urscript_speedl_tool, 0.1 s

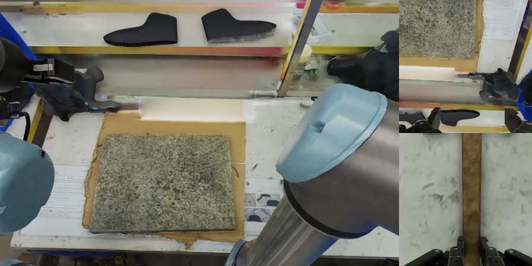R 352 844 446, 5 99 9, 90 0 -43, 25. L -278 416 363, 2 86 51, -100 2 -1, 87. Camera 859, 0 85 52, 100 0 0

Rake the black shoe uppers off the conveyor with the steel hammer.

speedl(in_tool([0.002, 0.000, -0.042, -0.01, 0.60, 0.00]), a=5) # right
rq_move(254) # right
speedl(in_tool([0.000, 0.000, 0.000, 0.00, 0.00, 0.00]), a=5) # left
rq_move(1) # left
